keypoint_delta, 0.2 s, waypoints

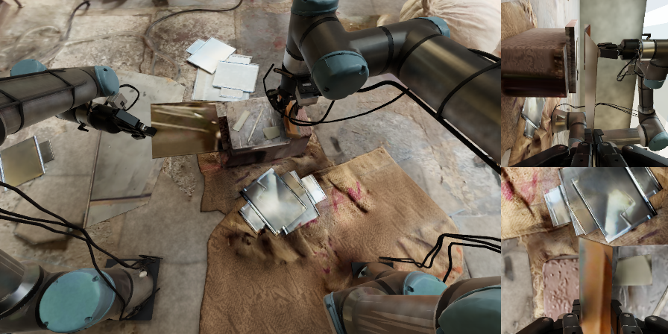R 108 548 397, 0 100 0, -99 0 -15, 34. L -284 559 337, 95 0 -31, 0 -100 0, 5. Camera 776, -1 93 38, 100 1 0

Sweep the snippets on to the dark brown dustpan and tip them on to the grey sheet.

R501507496466499497534500507 L506512503500504500500495500
